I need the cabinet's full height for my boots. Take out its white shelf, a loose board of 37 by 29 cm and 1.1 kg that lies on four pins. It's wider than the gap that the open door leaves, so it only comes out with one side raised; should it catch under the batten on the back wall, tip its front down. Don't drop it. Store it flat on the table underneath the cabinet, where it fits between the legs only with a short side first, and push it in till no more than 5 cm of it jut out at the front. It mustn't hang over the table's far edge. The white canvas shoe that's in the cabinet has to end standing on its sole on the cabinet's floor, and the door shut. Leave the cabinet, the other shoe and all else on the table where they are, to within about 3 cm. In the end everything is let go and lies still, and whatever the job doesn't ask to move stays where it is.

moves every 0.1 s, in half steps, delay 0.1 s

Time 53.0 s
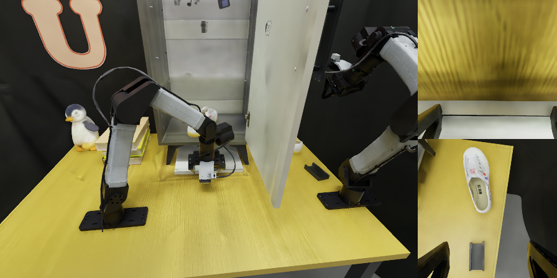C529 R614559439477580556594503534064 L498634418496595530400498492096

R444492456511470511487 L488484483498496502500
R444494458511470511488 L480464460498492502500
R440496456509470511494 L475446443498486500500
R438496452511468511488 L466436440499482494500
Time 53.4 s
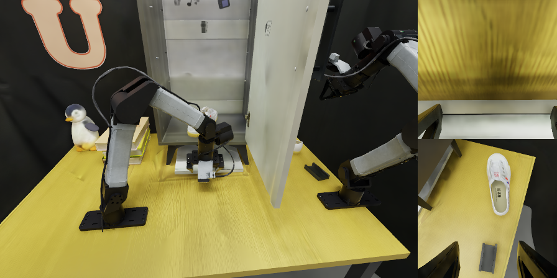C529 R606557432466575557588504548052 L494632416491595529401494487096

R438494452511470511488 L454440439497480492500
R442496452509474513494 L437454442495480493500
R448496453507478513487 L421470440492480497500
R454500455505480511488 L415478441490480499500
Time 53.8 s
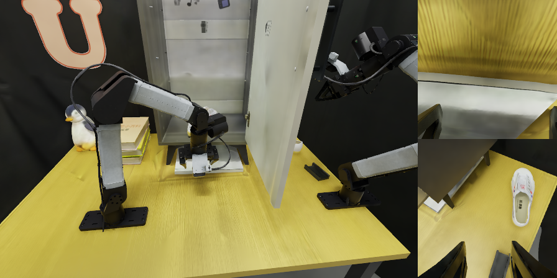C529 R596555423450567555576504565033 L487621411492595530403499477096

R456502457505482509494 L413480443488478499500
R474504473504492504500 L436490456488484499500
R476502476504494504488 L436492458488484499500
R469500473505492507488 L426492453486482499500
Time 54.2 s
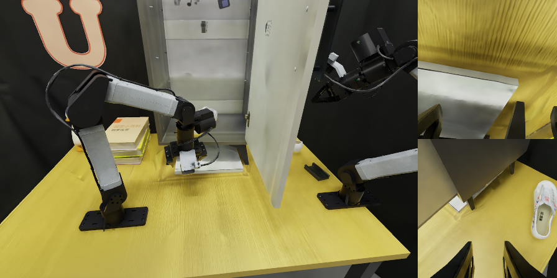C529 R589554416440563550567504574022 L477616408490595528406500467096

R463500464507488507494 L415488447486478499500
R458500462509486509491 L416484454488474497500
R453500463511486511491 L414488459488468497500
R466502477507494509500 L431498463488474499500
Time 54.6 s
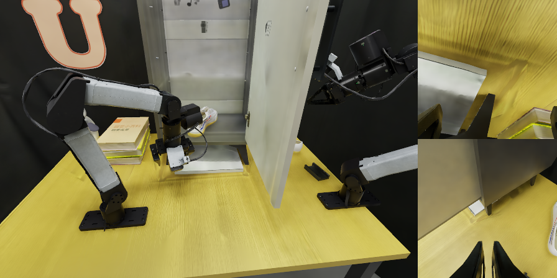C529 R579553407428556541551502586005 L463611405486596525412500453096

R462502480507492509500 L437502470488472497500
R450500477507486511500 L432502473488468499500
R456504478505486509500 L440506474488472499500
R450510473503482506500 L442504474488472497500
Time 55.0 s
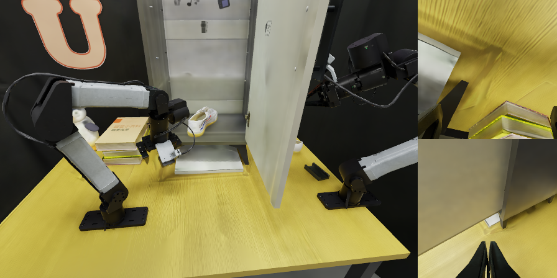C529 R571552402421549535542502591005 L453607406483596523421501438096

R437510470505476509500 L436504476488470499500
R442512472503476506500 L444504472488474499500
R439520464504470502500 L446504475490474497500
R430516455506462505500 L442502476490470495500
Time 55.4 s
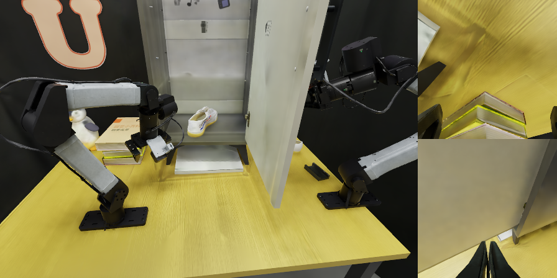C529 R562551399414542529533503594005 L443606407480596519433500426096

R438516456506464505500 L450502477490474495500
R434520455504470500500 L456500478490476495500
R426518457504474500500 L458500480488476495500
R425516461504478500500 L460496482491476493500
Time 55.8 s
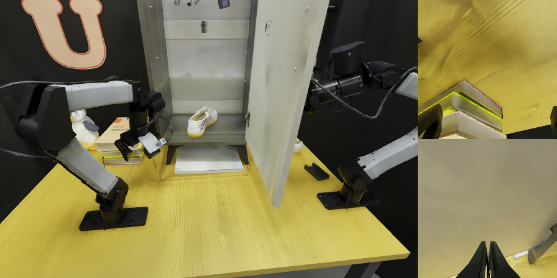C529 R551550394408536517519502598005 L432605407476596513450499414096

R423522470502488496500 L467492487495478491500
R422518474502496496500 L469490487495480489500
R412512475500502498500 L469490487495480489500
R433510481 L483494486495490489500
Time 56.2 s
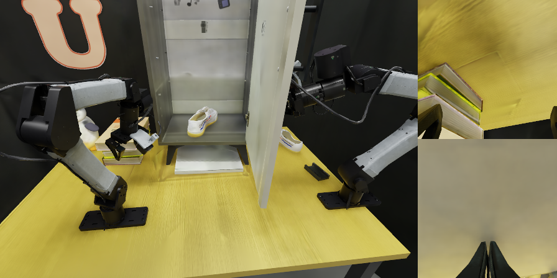C529 R537554390408538513514500599004 L423602408475596508466499406096

R436498498498512500500 L485496486495488487500
R433482509500520504500 L481494488493484487500
R420472514499524508500 L475492490493480487500
R421480526499532506500 L475494491493480487500
